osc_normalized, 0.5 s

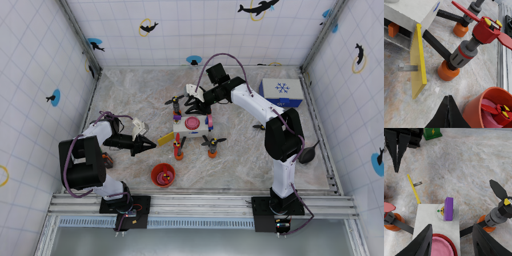R 349 54 190, -6 82 -57, 100 10 3, 37. L 220 197 106, 7 -87 -49, -85 -31 43, 0. Camera -172 14 950, 49 2 -87, 1 -100 -2

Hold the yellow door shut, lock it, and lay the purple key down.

[-0.021, 0.085, 0.000, -0.141, -0.022, -0.002, 0.20, -0.009, 0.000, -0.003, 0.005, 0.012, -0.003, 0.99]
